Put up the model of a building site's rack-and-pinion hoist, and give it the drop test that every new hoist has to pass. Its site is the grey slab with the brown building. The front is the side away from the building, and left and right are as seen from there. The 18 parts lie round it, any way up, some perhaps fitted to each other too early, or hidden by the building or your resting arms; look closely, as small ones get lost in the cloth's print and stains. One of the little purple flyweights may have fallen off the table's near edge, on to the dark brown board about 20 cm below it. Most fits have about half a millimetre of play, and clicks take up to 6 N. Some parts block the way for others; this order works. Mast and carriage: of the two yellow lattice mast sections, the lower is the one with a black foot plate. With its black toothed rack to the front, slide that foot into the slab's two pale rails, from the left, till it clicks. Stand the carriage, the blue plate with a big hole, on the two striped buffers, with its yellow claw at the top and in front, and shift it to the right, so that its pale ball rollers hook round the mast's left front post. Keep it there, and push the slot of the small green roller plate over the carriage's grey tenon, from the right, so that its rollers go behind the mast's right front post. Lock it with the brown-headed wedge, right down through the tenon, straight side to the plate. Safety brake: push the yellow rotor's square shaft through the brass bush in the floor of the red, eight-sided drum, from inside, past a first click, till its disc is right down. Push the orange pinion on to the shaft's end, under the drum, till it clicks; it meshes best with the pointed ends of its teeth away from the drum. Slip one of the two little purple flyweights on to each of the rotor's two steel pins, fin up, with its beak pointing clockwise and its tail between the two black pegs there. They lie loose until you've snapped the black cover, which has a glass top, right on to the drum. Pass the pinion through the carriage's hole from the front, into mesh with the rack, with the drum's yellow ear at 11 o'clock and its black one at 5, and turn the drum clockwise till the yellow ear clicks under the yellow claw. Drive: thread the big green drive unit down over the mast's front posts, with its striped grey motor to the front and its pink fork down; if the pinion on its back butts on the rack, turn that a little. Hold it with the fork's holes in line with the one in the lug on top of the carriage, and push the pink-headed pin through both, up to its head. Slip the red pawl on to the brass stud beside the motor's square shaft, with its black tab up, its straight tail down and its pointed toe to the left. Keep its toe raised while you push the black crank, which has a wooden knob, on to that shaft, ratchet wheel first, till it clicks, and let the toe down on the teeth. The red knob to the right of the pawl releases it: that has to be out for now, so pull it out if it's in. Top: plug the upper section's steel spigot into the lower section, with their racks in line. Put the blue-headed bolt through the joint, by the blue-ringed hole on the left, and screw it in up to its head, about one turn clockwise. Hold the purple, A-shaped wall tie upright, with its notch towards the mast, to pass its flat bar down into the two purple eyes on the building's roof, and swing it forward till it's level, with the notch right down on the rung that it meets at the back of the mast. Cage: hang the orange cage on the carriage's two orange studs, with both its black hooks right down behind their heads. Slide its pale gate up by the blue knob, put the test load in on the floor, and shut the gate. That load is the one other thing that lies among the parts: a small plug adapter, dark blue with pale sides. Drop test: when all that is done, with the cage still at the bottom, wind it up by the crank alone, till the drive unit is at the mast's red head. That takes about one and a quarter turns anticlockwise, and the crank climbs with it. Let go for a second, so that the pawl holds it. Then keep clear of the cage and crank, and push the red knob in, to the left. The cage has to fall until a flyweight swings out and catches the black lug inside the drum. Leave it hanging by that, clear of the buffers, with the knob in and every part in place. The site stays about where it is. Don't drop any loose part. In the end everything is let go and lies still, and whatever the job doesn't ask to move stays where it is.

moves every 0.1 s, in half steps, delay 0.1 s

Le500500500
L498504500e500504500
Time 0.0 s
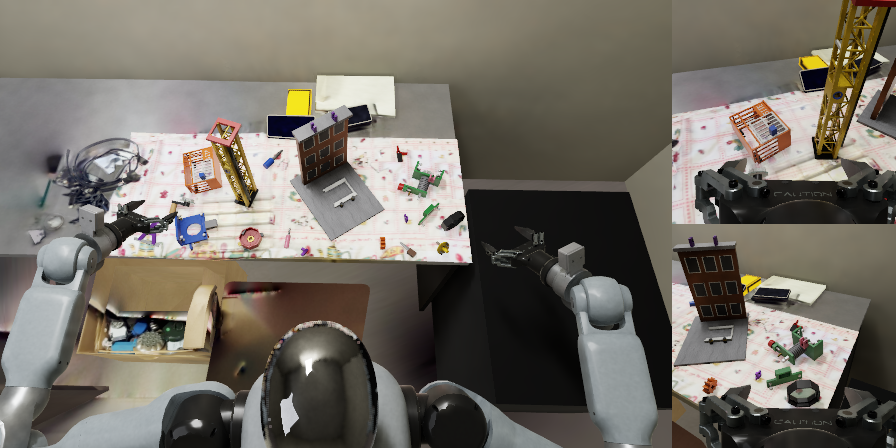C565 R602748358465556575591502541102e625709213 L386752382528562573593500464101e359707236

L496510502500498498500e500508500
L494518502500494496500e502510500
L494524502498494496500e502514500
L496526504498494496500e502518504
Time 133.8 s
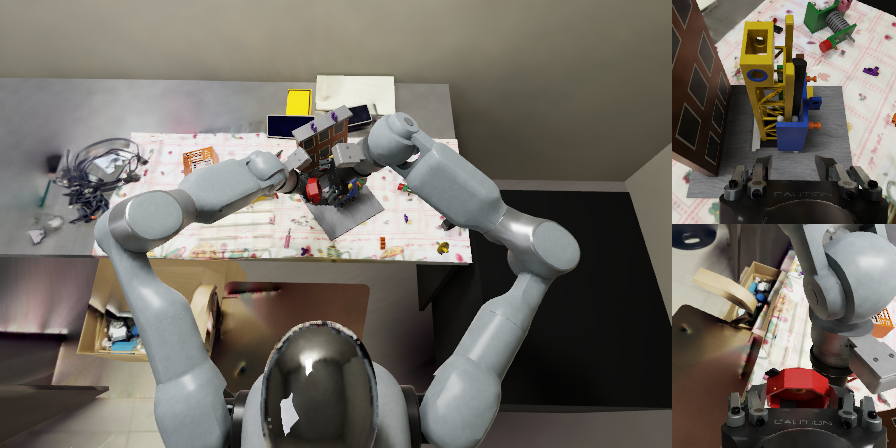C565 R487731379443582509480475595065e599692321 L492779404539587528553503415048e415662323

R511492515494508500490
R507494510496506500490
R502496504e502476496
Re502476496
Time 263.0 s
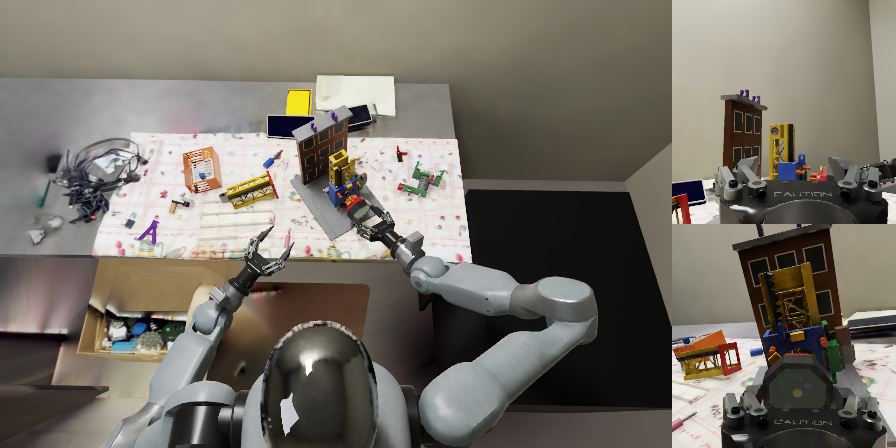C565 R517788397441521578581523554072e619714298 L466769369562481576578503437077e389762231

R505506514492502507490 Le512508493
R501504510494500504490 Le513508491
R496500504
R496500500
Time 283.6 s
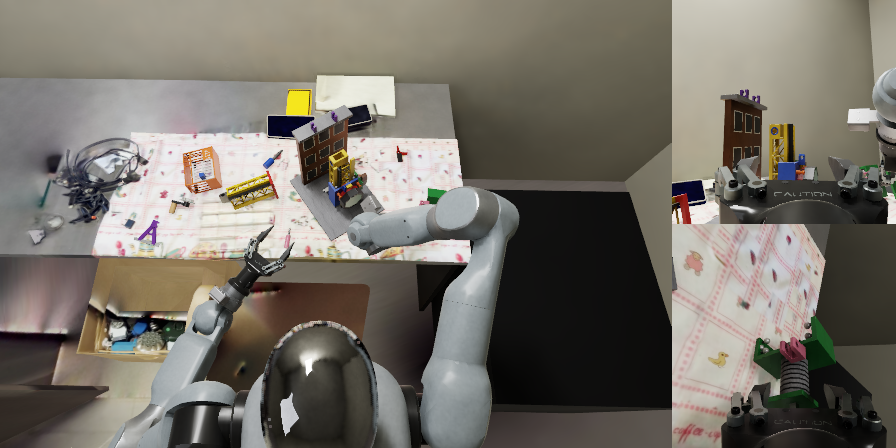C565 R572787390570556544555418517061e568671332 L466769369562481576578503437077e391763230

R483484485516498525500e533462478
R507490484518500527500
R509496483520502531500
R511500481520502533500
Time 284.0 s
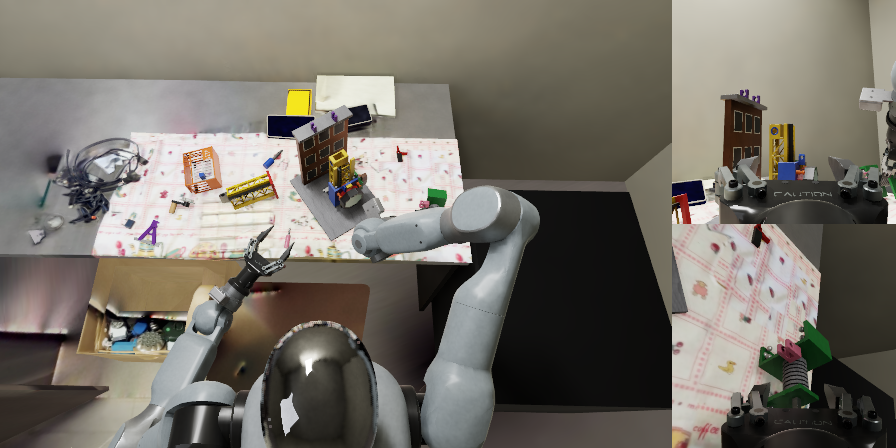C565 R569784388560561552568427507061e575665328 L466769369562481576578503437077e391763230

R511498481520500533500e566480462
R511500481520502533500e563484460
R511498483520502531500
R511504481520502531500
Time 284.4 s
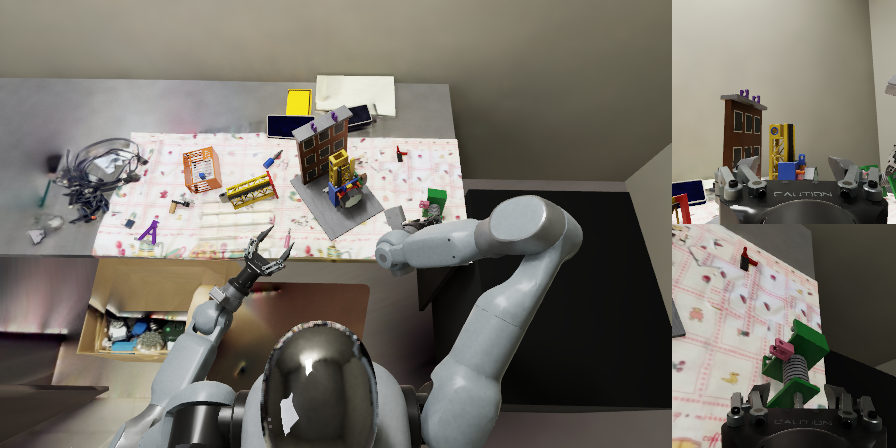C565 R571783386545564562584446496061e589662320 L466769369562481576578503437077e391763230

R509506481520500533500
R509512481518500533500
R513514481518502533500
R511518481520502531500
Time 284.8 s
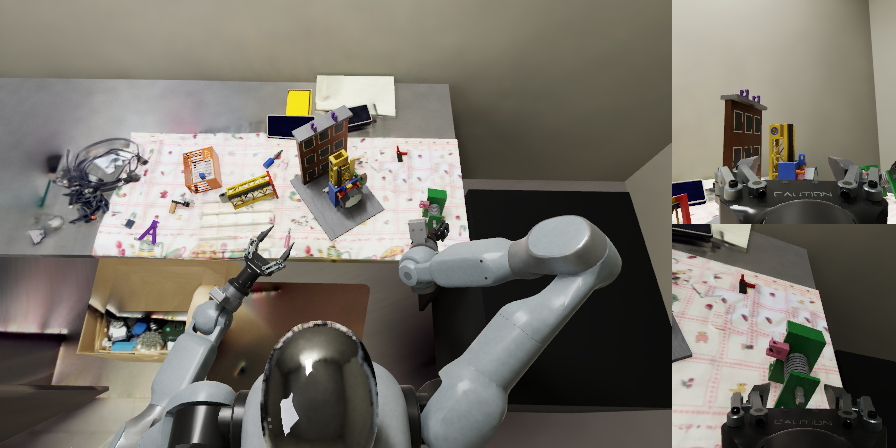C565 R572784384529562573594469489061e604666310 L466769369562481576578503437077e391763230

R511522481518502529500
R507522484509502519500e546540465
R507518487505502512500e536538470
R501514492507502514500
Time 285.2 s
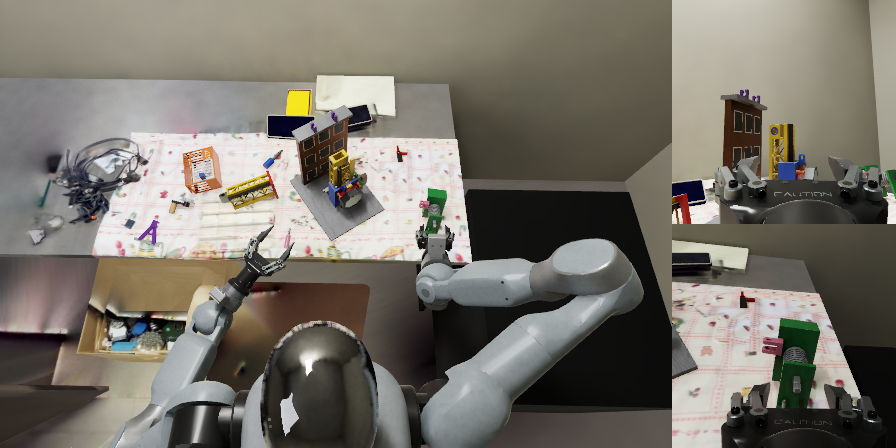C565 R574787382520558579598487485061e614673302 L466769369562481576578503437077e391763230

R504516494509502513500
R504516494509500513500
R507518491507500514500e536546462
R507514491503502508500e532542462
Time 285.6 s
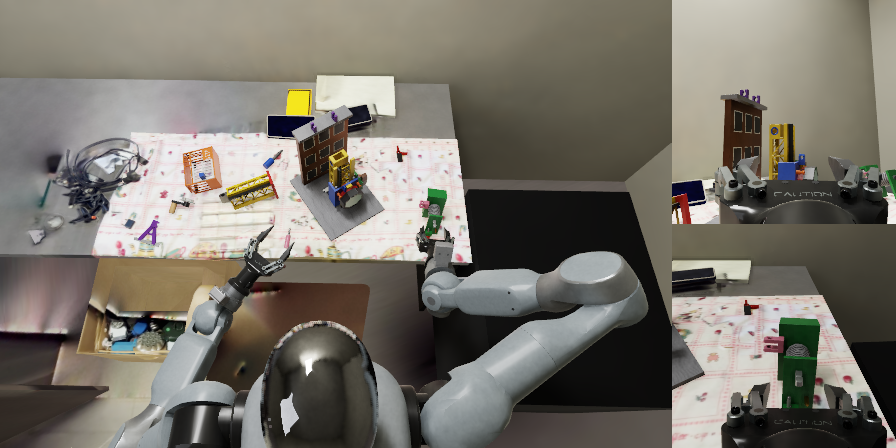C565 R574789381514554583599498485061e619678298 L466769369562481576578503437077e391763230

R504508496
hold
hold
hold
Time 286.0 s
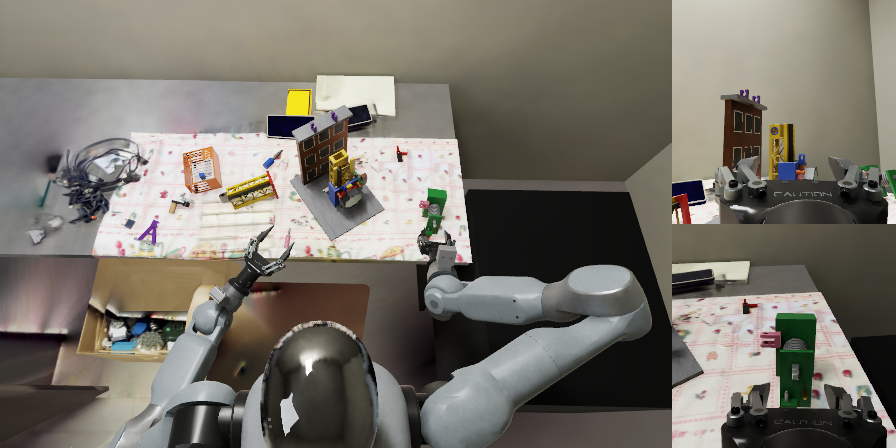C565 R574791380513554583599501484061e622683295 L466769369562481576578503437077e391763230

R503510514
R504518526
R502518530502502498500
R501514522e502528504
R501512516e509530491
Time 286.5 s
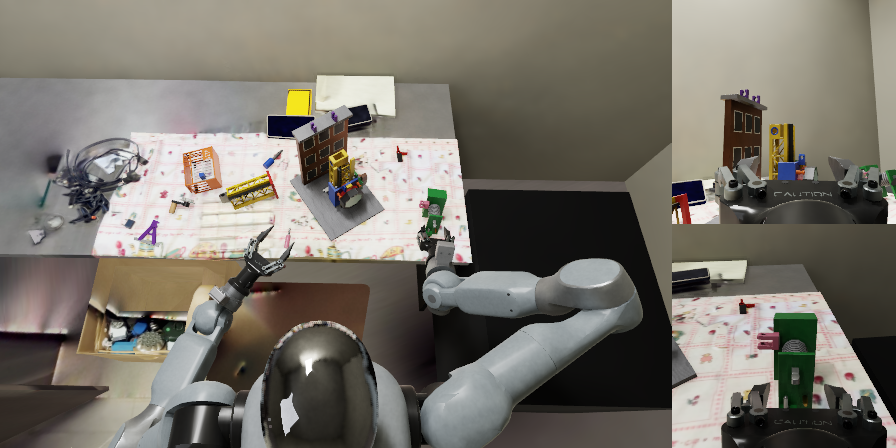C565 R575793385514553583599500483061e620685298 L466769369562481576578503437077e391763230

R507512512
R503508514
R501508512
R499508514e504516496
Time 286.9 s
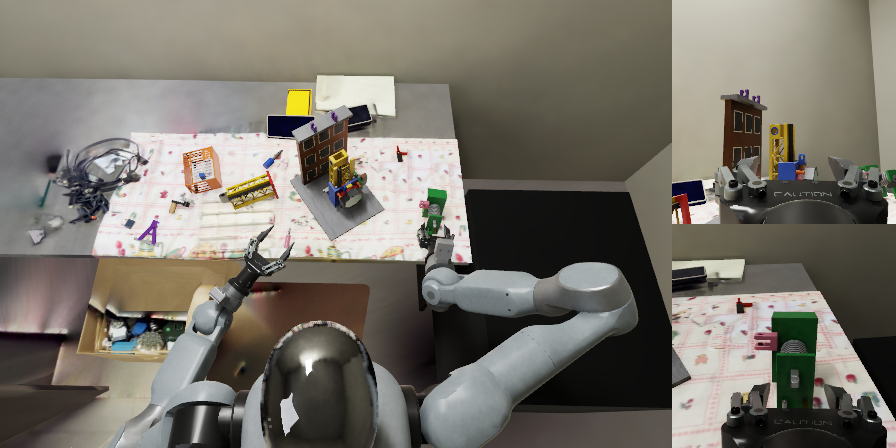C565 R576796387515553583598500483061e621689297 L466769369562481576578503437077e391763230

R499510512e506520494
R503506508
R500502504
hold
